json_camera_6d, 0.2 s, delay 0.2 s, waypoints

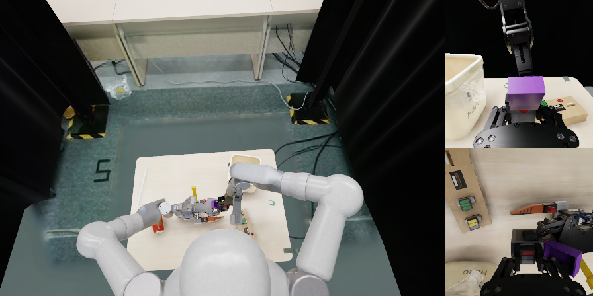R 13 262 1127, -23 61 76, -97 -6 -24, 21. L -4 274 1155, 100 -6 2, 6 88 -46, 30. Camera 1299, -2 -46 -89
{"right": {"position": [0.013, 0.262, 1.127], "rotation": [0.104, 0.790, -0.604, -0.968, -0.059, -0.243], "gripper": 0.021}, "left": {"position": [-0.004, 0.274, 1.155], "rotation": [-0.014, -0.464, -0.885, 0.064, 0.883, -0.464], "gripper": 0.030}}

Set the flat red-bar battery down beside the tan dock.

{"right": {"position": [0.015, 0.259, 1.122], "rotation": [0.102, 0.791, -0.603, -0.968, -0.060, -0.243], "gripper": 0.000}, "left": {"position": [-0.005, 0.274, 1.156], "rotation": [-0.014, -0.466, -0.885, 0.064, 0.882, -0.466], "gripper": 0.000}}
